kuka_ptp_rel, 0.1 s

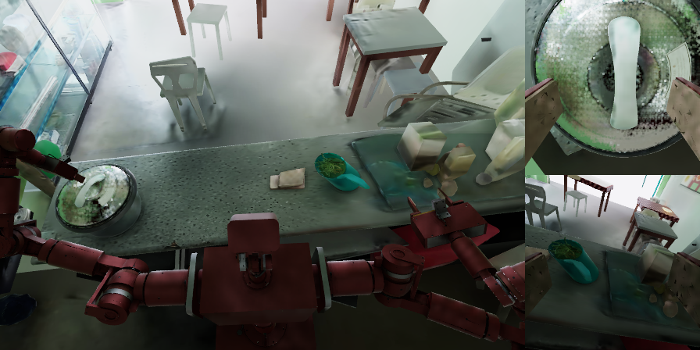R joints 151 31 -56 -117 128 94 22, 177 -482 420, 94 1 -35, 12 -95 29, 74. L joints -59 25 27 -74 -108 110 14, 400 657 295, 20 -9 -98, -39 -92 0, 65. Camera -178 -21 1124, 55 -1 -84, -5 -100 -2

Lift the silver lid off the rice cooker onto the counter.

R: GRIP(73.4)
L: PTP_REL {A1 1.62, A2 1.03, A3 1.01, A4 -0.41, A5 -0.02, A6 -0.01, A7 -0.60}
L: GRIP(60.7)
